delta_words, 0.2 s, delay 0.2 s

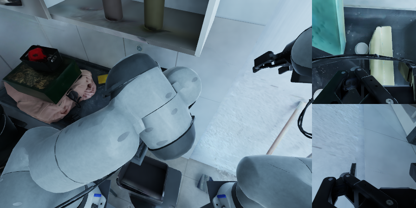R 395 347 437, -2 88 47, -100 -3 3, 88. L 33 724 663, 15 91 38, 94 -1 -35, 59. Camera 888, 2 78 63, 100 -2 0

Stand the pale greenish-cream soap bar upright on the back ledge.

L down 3 away 2 tipaway 0 open 1
